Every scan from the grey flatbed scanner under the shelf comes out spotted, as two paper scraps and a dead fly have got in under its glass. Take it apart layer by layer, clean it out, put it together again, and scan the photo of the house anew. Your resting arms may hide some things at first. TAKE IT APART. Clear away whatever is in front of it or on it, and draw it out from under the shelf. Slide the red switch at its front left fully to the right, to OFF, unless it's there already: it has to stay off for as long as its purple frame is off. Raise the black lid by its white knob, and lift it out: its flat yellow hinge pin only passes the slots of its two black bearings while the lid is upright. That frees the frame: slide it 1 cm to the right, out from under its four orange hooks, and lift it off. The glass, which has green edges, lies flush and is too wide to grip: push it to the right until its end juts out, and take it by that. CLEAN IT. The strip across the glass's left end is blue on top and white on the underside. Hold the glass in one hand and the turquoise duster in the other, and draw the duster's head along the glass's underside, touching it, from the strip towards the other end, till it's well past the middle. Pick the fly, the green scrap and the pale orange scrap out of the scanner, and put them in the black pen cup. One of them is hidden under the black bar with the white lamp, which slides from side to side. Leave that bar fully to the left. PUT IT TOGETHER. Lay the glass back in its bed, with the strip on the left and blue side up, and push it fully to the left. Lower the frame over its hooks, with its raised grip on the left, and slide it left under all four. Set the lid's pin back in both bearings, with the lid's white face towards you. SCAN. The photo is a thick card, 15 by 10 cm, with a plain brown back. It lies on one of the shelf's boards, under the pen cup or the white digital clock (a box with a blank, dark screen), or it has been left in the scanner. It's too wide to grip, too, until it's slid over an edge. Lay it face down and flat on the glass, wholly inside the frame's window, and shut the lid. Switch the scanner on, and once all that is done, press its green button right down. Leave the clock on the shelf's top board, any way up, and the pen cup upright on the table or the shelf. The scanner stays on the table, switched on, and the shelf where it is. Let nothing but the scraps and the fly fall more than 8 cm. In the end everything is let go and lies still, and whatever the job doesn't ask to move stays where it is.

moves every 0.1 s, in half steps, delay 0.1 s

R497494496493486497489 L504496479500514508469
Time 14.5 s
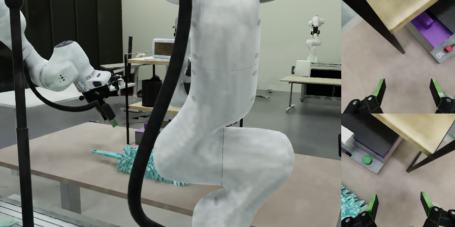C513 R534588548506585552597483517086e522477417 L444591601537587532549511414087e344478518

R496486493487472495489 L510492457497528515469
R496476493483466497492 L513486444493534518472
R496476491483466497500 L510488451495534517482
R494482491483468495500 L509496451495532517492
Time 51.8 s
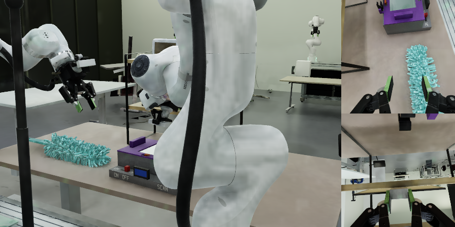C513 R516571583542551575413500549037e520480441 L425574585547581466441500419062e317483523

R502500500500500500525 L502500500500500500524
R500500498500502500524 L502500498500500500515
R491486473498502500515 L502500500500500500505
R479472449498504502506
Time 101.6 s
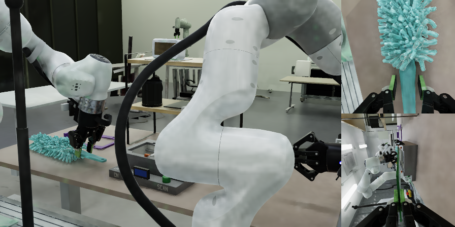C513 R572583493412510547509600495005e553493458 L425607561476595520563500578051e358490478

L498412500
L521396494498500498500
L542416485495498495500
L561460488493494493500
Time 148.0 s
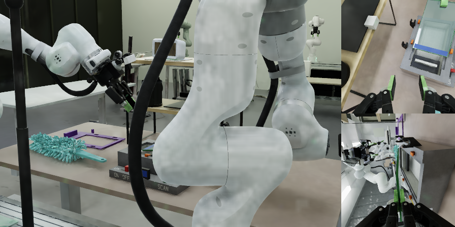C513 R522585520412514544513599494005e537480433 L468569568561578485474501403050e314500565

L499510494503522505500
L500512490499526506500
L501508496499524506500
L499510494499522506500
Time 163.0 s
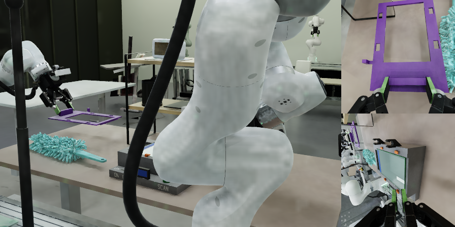C513 R528583516427556539550583473013e533480399 L391588637555578470452500412071e282530560

R510460508511490485540 L501478445500506502490
R513444512513488483540 L499470427502506502490
R507466507506492491540 L496480452
R507470507506492491540 L505486454500502500490
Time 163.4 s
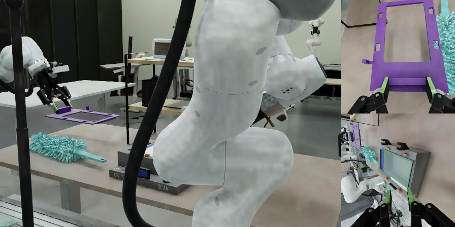C513 R530574518430560538559579484044e532481395 L391583625553579469449500414071e279529555

R510464510509490486531 L518486445
R511446514513488483522 L523478430500504500490
R506464507508492488513 L511486453
R506468509508492488500 L516490458500502500490
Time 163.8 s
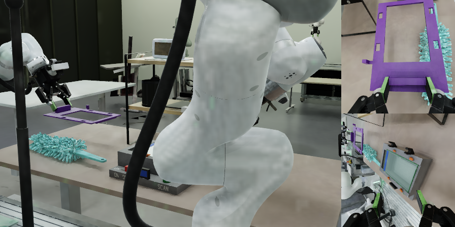C513 R532566520433564538567574494076e531482392 L394579614552579467447500415071e278527550

R505462513509488486500 L535490452
R506444519511488485500 L548488435
R502464512506492491500 L529492460502500500490
R503468514508492490500 L528498466
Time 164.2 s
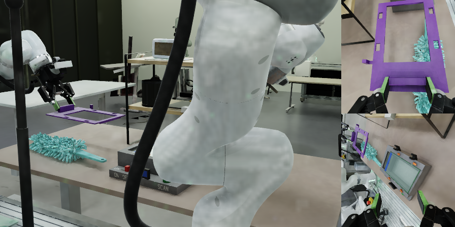C513 R534557522437567538574567504076e530483390 L401577604551579467445500416071e277526548

R500458518509488486500 L541498463
R501440526513486483500 L563498448e516476509
R499462516506490491500 L542500467e516476507
R498466519506490491500 L538502474
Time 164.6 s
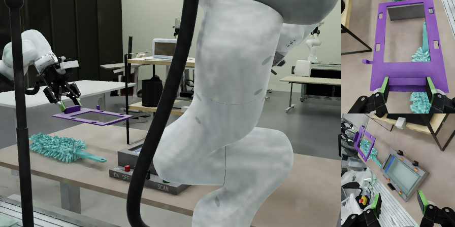C513 R534548526440570538579559515076e530483390 L410576596551579466445500416071e278525549

R497458525509488486500 L545502469
R495438536511486483500 L564504454
R496462521506490491500 L547504472
R495466526507490493500 L540502476
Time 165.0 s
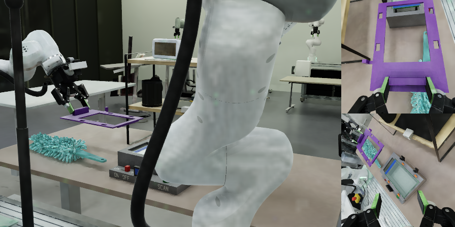C513 R534539530444573538583550525076e530482392 L420576589551579467445500416071e282521552

R490456533510486488500 L545502470
R486440544509484486500 L563504457
R490462531504490491500 L549504470
R494466530504490491500 L542502475
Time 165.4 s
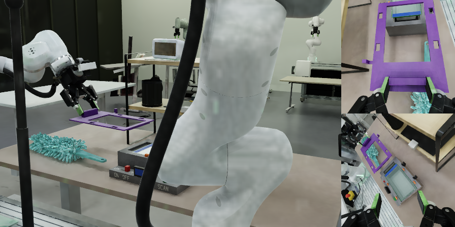C513 R532529537447576538584541536076e531481397 L430577582551579466445500416071e287518556

R488456533508486488500 L543502471
R482440544510484488500 L561504457
R488464533504490491500 L549504468e540466516
R490468531504490491500 L544502475e539468510
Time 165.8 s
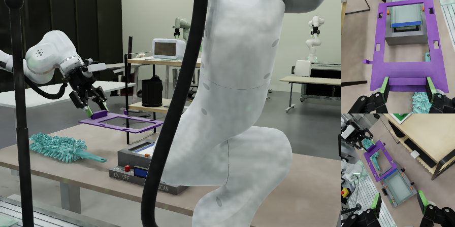C513 R530520544450578538583532545076e531479403 L440577575551579466445500416071e293514561

R485454536508488488500 L543502473
R481442547508486488500 L561504457
R488466533504490491500 L547504468
R487472537505490493500 L542504477
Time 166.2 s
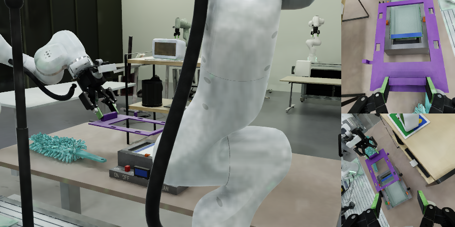C513 R527511551453579538582523553076e531478410 L450577567551579467445500416071e302509564

R481466545506488491500 L544504475
R473458559508486488500 L563504459
R482474542504490491500 L549504470
R482484542503492495500 L545504479
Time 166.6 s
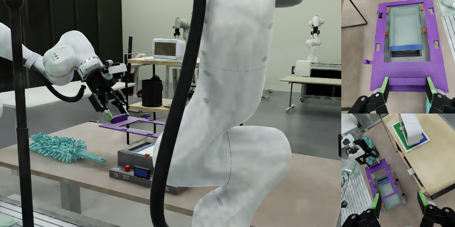C513 R524505560455581539579515560076e530478420 L460577560551579467445500416071e311504567

R477484549505490495500 L544504475
R467482570505488493500 L563506459
R475488550503492495500 L549504470
R477492546502494498500 L536514485
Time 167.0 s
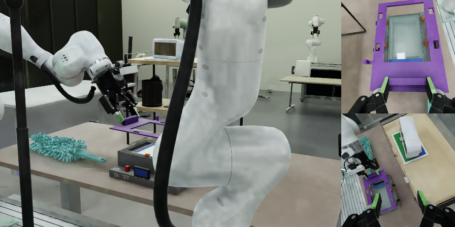C513 R520502570457582538575509565076e528478430 L470577553551579467445500416071e321500569

R472496553504494497500 L528526488
R464502573503492495500 L540534476
R474502552502494498500 L533522479
R477498546502494498500 L514524497
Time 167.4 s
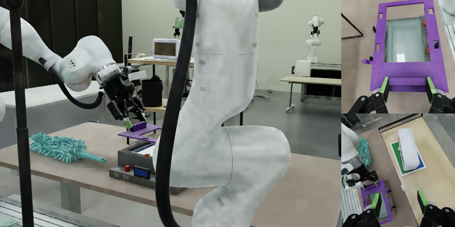C513 R515502581458582538573506568076e526481442 L476581549551579466445500416071e329499570

R473496548502494498500 L498536511
R465504568504494497500 L499548506
R472508553 L504532499
R480498535502496498500 L504514501
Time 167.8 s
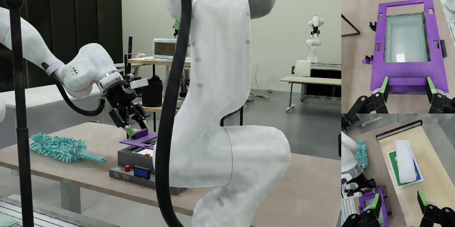C513 R510503591459583538571503570076e524485452 L476588549551579466445499416071e333498571

R482494530502494498500 L501504504
R479502537 L501502504
R482506532 L501502504
R486500521500498500500 L501502504
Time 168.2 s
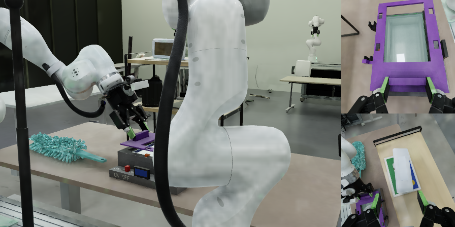C513 R508503597459583538570501572076e523488459 L476588549551579466446500416071e334498571

R487498515 L499502504
R487502517500496500500
R487504517
R487500515
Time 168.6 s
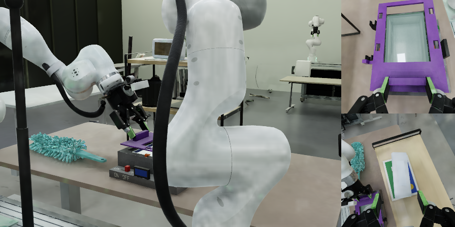C513 R506503600459583538569500573076e523491464 L476588550552579467446500416071e334498570

R487500515
R488502511502498500500
R493502507
R495502503
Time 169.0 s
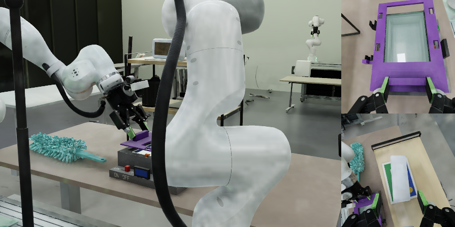C513 R505502602460583538568500573076e523492466 L476588550552579467446500416071e334498570

R494502501
R494502501
R494502501
R494502501
hold
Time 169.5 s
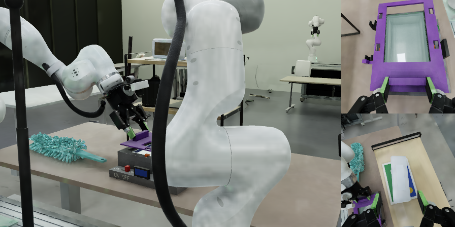C513 R505503602459583538568500573076e523492466 L476588550552579467446500416071e334498570

hold
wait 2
L498510500
L496518503498500498490
L498522502
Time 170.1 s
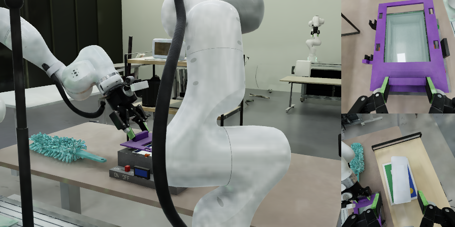C513 R505503602459583538568500573076e522492466 L475590550552579467446500416071e334498571

L502518500
L502516498
L502516498
L500512498
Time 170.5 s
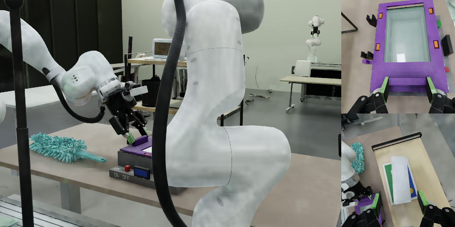C513 R505503602459583538568500573076e522492466 L475594551552578466446500416071e335499572

L502504498
hold
L495502503
L491502506
L491502506
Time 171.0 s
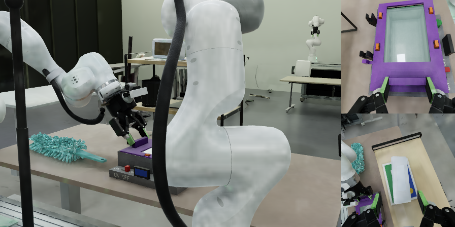C513 R505503602459583538568500573076e522492466 L475594551552578466446500416071e335499572

L487502505
L485502505
L487502505
L492502502
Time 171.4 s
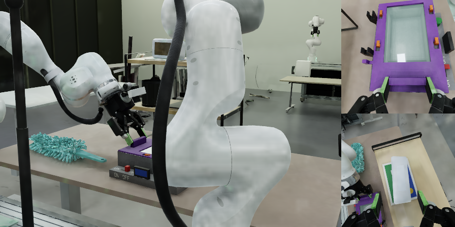C513 R505503602459583538568500573076e522492466 L473594552553578466446500416071e334500572

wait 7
R500504508
R497510517498498500500
R491526524
R484538524
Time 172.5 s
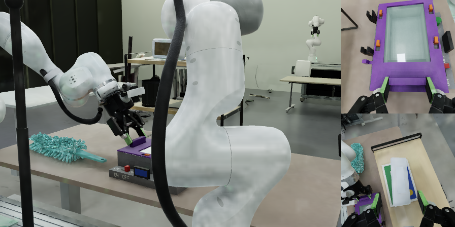C513 R504505605459583537567500574076e522494468 L473594552552578466446500416071e333500572

R481536516
R484528511
R490524510
R497514507
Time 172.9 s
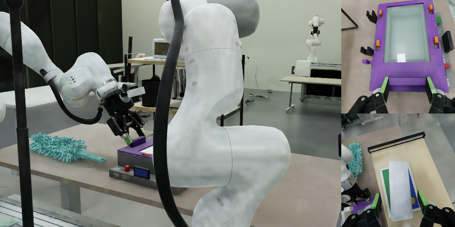C513 R500512608458583537567501574076e521495470 L473594552552578466446500416071e333500572

R495512505
R495512505
R493514507
R495514507
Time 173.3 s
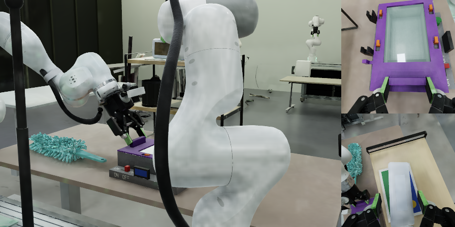C513 R499515609458583537567501574076e520495470 L473594552552578466446500416071e333500572

R497512507
R495514507
R497510507
R501504504
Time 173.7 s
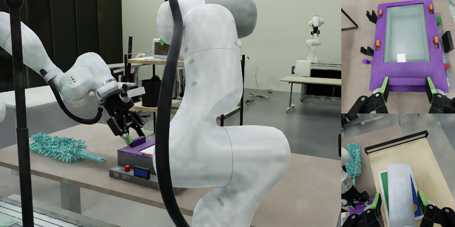C513 R498517610458583537567501574076e520495470 L473594552552578466446500416071e333500572

hold
hold
hold
hold
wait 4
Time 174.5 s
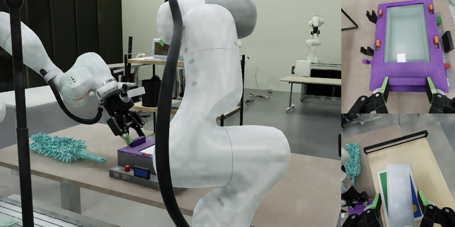C513 R498517610459583537567500574076e520496470 L473594552552578466446500416071e333500572

hold
R498502500500500500460 L498502500500500500516
R500502500500500500460 L498502500500500500516
R500500500500500500460 L498502500500500500516
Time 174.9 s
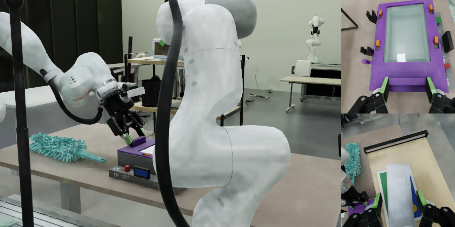C513 R498517610459583537567500574062e520496470 L473595552552578466446500416076e333500572

R500500500502500500460 L500498500500500500511
R498500500502500500460 L504496499
R498500498500500500460 L504496499
R500500500500500500460 L502498500
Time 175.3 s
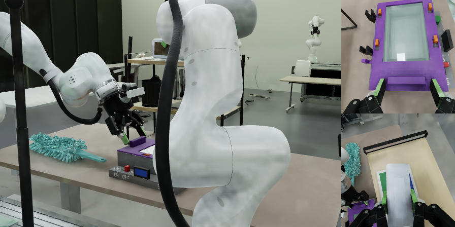C513 R498517610459583537567500574046e520495470 L473594552552578466446500416086e333500572

R500500500500500500460
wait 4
R510468498500504500490 L491476506
R522436496500508500490 L482454512
R547444489498516500490 L471448520
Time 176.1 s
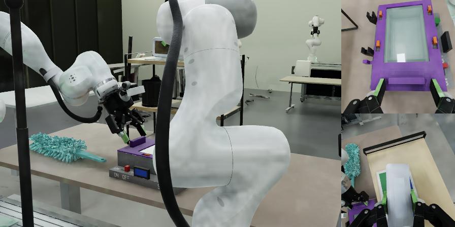C513 R500511610460583539569500572046e520495469 L472590553552578466446500416086e330500572

R567480486498524500490 L471460520500500498500
R565508489500524500490 L478468513
R558500484502524500490 L474478522497500495500
R560496482500524500490 L466486533496500493500
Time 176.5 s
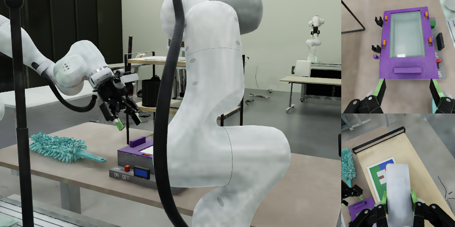C513 R513508607467583545581500559046e522492465 L467582557554577465446500416086e319503571

R562500485500524500490 L464490536494500493500
R562502485500524500490 L464496536494502493500
R562500485500524498490 L469498539496502491500
R560500484500522500490 L469500539496500491500
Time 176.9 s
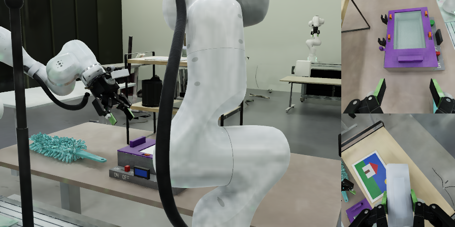C513 R527509605476583550590500543046e524488458 L460580565558572462446500416086e309510571

R553512487500520500490 L463500540494500491500
R541522490502518500490 L465500538496500491500
R535524491502514498490 L470500535496502491500
R519510492500508500490 L483502518
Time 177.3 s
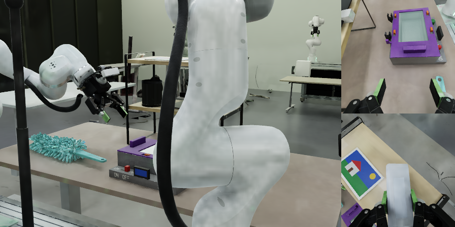C513 R537513603483583553595500531046e525485454 L453580573563566459446500416086e301517571

R505508495 L489500515498500498500
R498510498 L489500517500500498500
R498514498 L484500520497500496500
R500510500 L485502515
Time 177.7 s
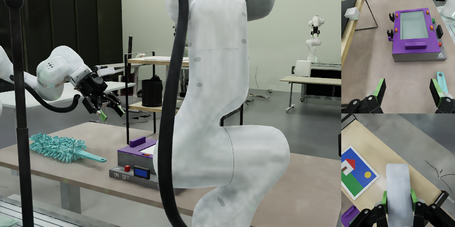C513 R538515602483584552596501529046e525485453 L451580577564564458446500416086e297521571

R500506498 L490502512499500496500
R500506498 L492500510
R498506498 L490500510497500496500
R498506498 L488500513
